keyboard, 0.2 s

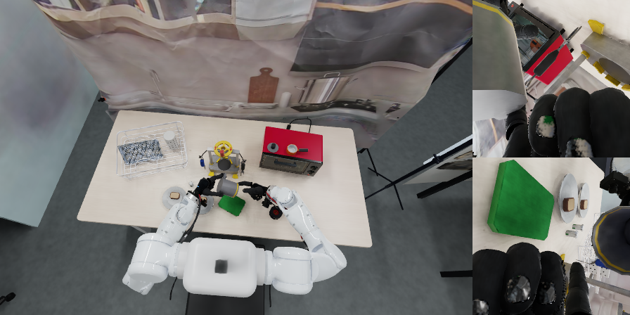R 45 1182 398, -95 -14 -29, 29 -78 -56, 88, tips -55 -94 194, -52 -223 194, -4 -127 90, 6 -125 86, 10 -126 69. L -51 1145 434, 98 15 -11, 11 1 99, 74, tips -61 102 189, -43 197 189, -11 134 94, -1 132 79, 10 126 67. Camera 1305, 1 89 46, 100 -1 0

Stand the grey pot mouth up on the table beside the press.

R> a1 r1 L> x41 thumb 0 -1 0
